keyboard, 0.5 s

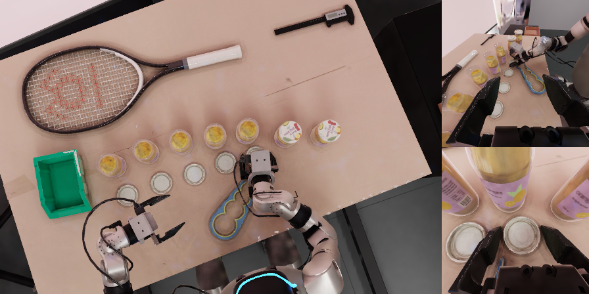R 102 1381 119, -7 68 73, 100 0 10, 69. L -112 1181 -32, 84 30 45, 48 0 -88, 70. Camera 1392, 0 99 10, 100 0 0

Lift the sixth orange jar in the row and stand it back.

R> d15 r49 s12 i9 q2 j3 z10
